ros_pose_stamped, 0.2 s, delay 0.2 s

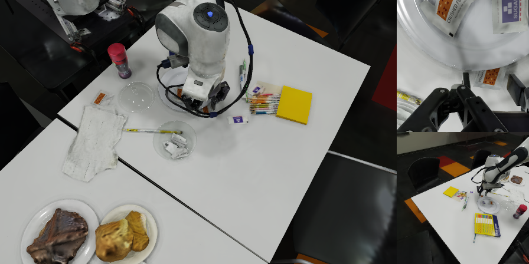R 624 -25 22, -2 0 -100, 46 89 -1, 51. Camera 900 -372 716, -30 35 -89, 75 66 0
pose: {position: {x: 0.6244, y: -0.0253, z: 0.0217}, orientation: {x: -0.236, y: -0.972, z: 0.001, w: 0.009}}
gripper: {position: 0.0510}

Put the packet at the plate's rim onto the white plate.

pose: {position: {x: 0.6327, y: -0.0263, z: 0.0075}, orientation: {x: -0.236, y: -0.972, z: 0.000, w: -0.004}}
gripper: {position: 0.0506}
